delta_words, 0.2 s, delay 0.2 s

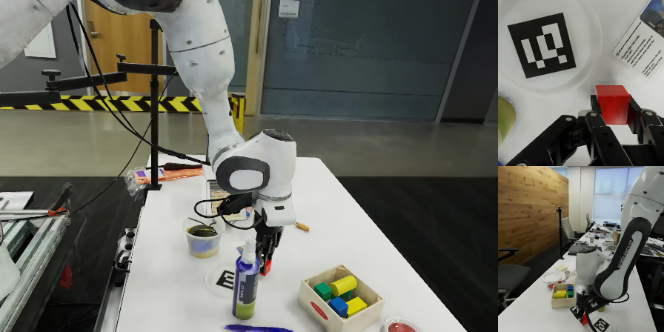R 89 572 683, 1 100 0, 53 -1 85, 29. Camera 607, 4 41 91, 100 -9 0

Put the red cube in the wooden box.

R left 8 up 76 near 3 tipleft 1 close 29
